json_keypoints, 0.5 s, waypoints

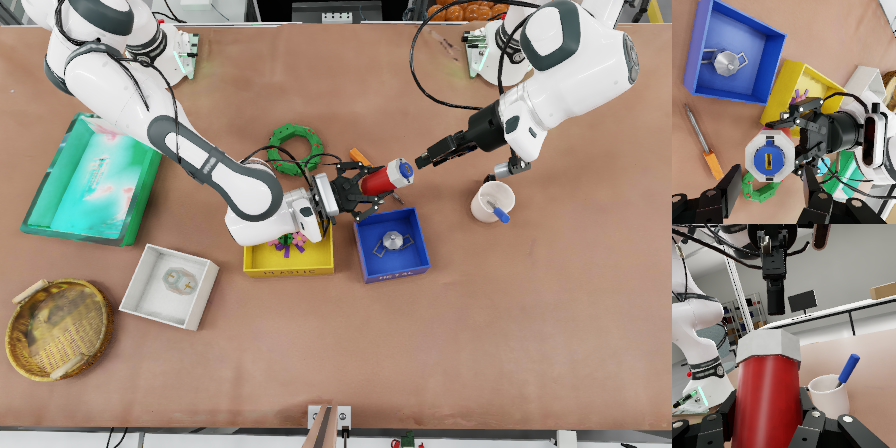R 477 129 218, -34 94 -1, 91 33 -23, 53. L 479 206 313, 8 -65 -76, 41 -67 62, 56. Camera 860 33 1039, -32 -1 -95, 0 100 -1
{"right": {"points": [518.2, 15.9, 219.7, 443.3, 116.4, 226.6, 510.3, 140.8, 209.6]}, "left": {"points": [469.7, 284.5, 403.2, 494.2, 181.0, 336.0, 463.4, 231.8, 289.1]}}

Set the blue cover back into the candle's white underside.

{"right": {"points": [518.1, 14.0, 219.4, 461.5, 121.0, 222.0, 491.7, 132.1, 214.5]}, "left": {"points": [459.5, 293.6, 413.4, 484.2, 191.2, 344.5, 451.7, 242.6, 298.6]}}
